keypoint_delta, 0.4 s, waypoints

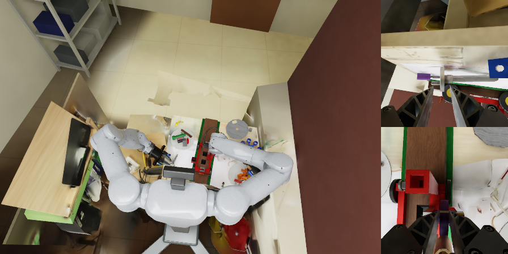R 167 1256 528, 6 96 27, 98 0 -21, 11. L -96 1312 459, 75 54 -39, 35 17 92, 23. Camera 1355, 2 88 48, 100 -2 0

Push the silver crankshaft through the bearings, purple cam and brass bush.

R500500500511500498489500503 L504503498500498496504499504
